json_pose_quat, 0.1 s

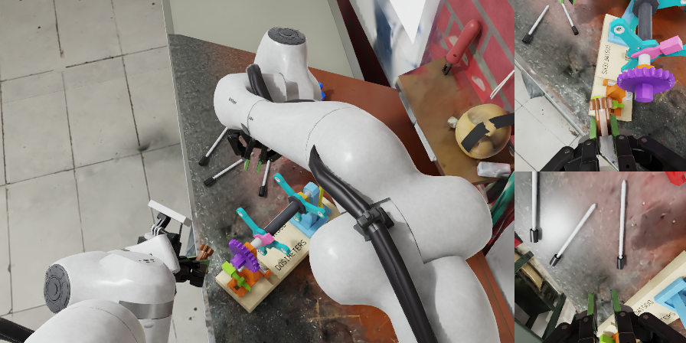R 661 -97 108, -12 22 -97, -37 -92 -16, 22. L 444 62 156, 28 -58 -77, -65 -70 29, 17. Camera 2 62 1208, 50 -13 -86, -25 -97 0
{"right": {"position": [0.661, -0.097, 0.108], "rotation": [0.096, -0.976, 0.181, 0.081], "gripper": 0.022}, "left": {"position": [0.444, 0.062, 0.156], "rotation": [0.244, 0.891, -0.299, 0.240], "gripper": 0.017}}

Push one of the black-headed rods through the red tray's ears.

{"right": {"position": [0.679, -0.116, 0.084], "rotation": [0.051, -0.977, 0.199, 0.056]}, "left": {"position": [0.431, 0.060, 0.144], "rotation": [0.214, 0.884, -0.343, 0.236], "gripper": 0.000}}
